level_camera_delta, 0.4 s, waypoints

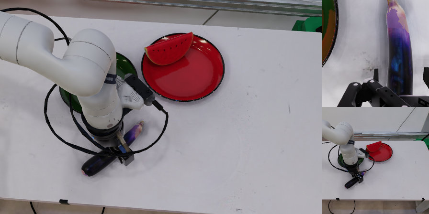R -115 792 294, 0 100 -1, 68 -1 -74, 69. Camera 813, 0 88 47, 100 0 0

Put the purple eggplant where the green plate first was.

R500500500500500500445
